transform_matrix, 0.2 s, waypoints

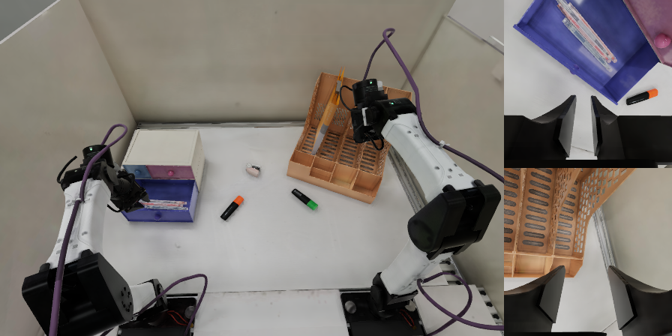R 416 -344 263, 58 -53 -61, -26 -84 48, 54. L 270 368 153, 45 5 -89, 64 -72 29, 21. Camera -124 53 795, 62 -2 -78, -3 -100 0
right matrix: 0.770 -0.262 0.582 0.416 0.120 -0.837 -0.535 -0.344 0.627 0.481 -0.613 0.263; gripper: 0.054
left matrix: 0.624 0.636 0.453 0.270 0.696 -0.716 0.046 0.368 0.354 0.287 -0.890 0.153; gripper: 0.021

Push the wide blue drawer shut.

right gripper: 0.055
left matrix: 0.733 0.279 0.620 0.258 0.346 -0.938 0.013 0.370 0.585 0.205 -0.785 0.139
